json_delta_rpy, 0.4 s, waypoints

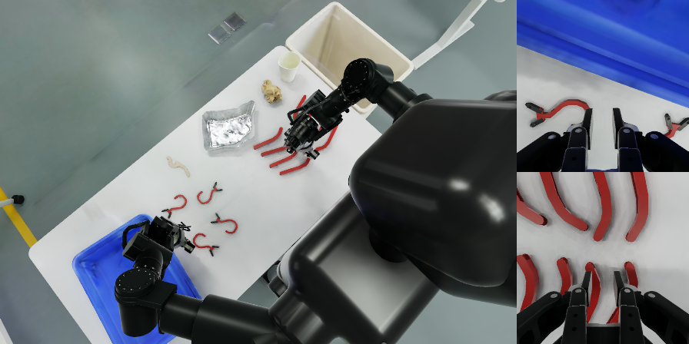R 289 -198 43, 1 -17 -99, -100 -8 0, 29. L 326 307 63, 0 0 -100, 97 24 0, 23. Camera 112 169 1121, 19 -18 -96, -67 -74 0

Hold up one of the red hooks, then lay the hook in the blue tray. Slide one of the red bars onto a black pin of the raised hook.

{"right": {"position": {"x": -42.1, "y": 16.6, "z": -3.0}}, "left": {"position": {"x": -15.6, "y": -30.5, "z": -23.8}, "rotation": {"roll": 0.0, "pitch": 0.0, "yaw": 0.1}, "grip": 0.25}}
